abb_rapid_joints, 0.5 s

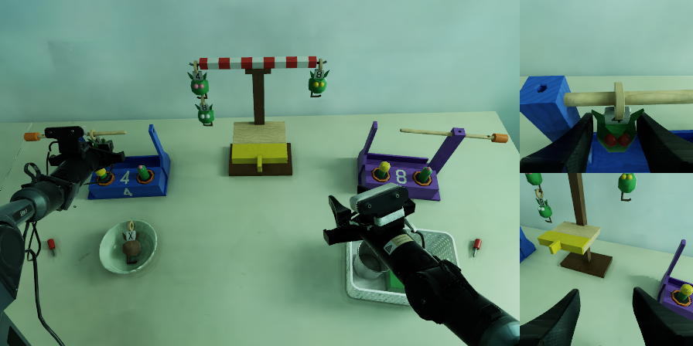R joints 25 70 -29 13 -12 -12, 331 -166 218, 87 33 -38, 35 -93 0, 53. L joints 14 118 -67 33 -20 -26, 542 391 119, 88 3 -47, 4 -100 1, 45. Camera 16 -12 766, 56 1 -83, 0 -100 -2
T_ROB_R: MoveAbsJ [24.8,70.4,-29.3,12.7,-12.3,-11.5], vmax, fine, tool0;
T_ROB_R: g_MoveTo 53.3;
T_ROB_L: MoveAbsJ [14.3,117.9,-67.2,33.0,-19.9,-26.1], vmax, fine, tool0;
T_ROB_L: g_MoveTo 44.9;

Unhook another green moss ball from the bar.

T_ROB_R: g_MoveTo 54.4;
T_ROB_L: MoveAbsJ [13.6,108.0,-58.4,38.4,-17.7,-31.4], vmax, fine, tool0;
T_ROB_L: g_MoveTo 44.1;
